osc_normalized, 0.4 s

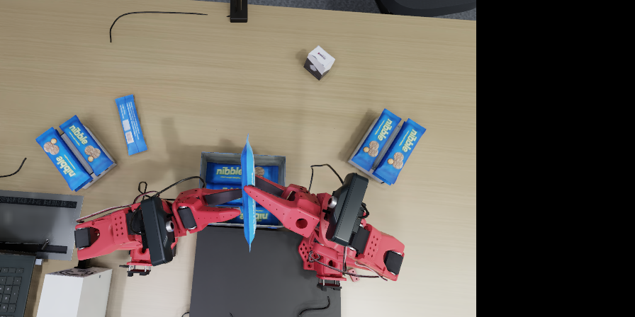R 67 -17 308, 34 92 18, -53 3 85, 36. L 52 4 286, 29 -93 22, 54 -4 -84, 51. Camera 3 -3 700, 25 2 -97, 7 -100 0

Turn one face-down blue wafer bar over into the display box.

[0.008, 0.028, 0.006, -0.007, 0.003, 0.000, 0.49, 0.000, -0.040, -0.011, 0.031, 0.010, 0.001, 0.35]
